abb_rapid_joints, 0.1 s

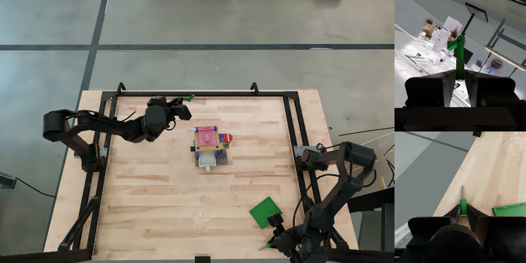R joints 71 104 44 -1 27 40, -318 -270 12, -25 56 -79, 91 41 0, 12. L joints 14 90 41 37 -45 -39, 215 90 214, 85 -50 -15, 37 78 -50, 12. Camera -302 28 1027, 42 -1 -91, 0 -100 1
T_ROB_R: MoveAbsJ [71.2,104.1,43.8,-1.2,26.6,40.1], vmax, fine, tool0;
T_ROB_R: g_MoveTo 12.2;
T_ROB_L: MoveAbsJ [14.0,90.2,40.8,36.7,-45.3,-39.2], vmax, fine, tool0;
T_ROB_L: g_MoveTo 11.6;

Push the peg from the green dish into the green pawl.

T_ROB_R: MoveAbsJ [71.2,104.0,43.9,-1.6,26.7,40.3], vmax, fine, tool0;
T_ROB_R: g_MoveTo 0.0;
T_ROB_L: g_MoveTo 0.0;
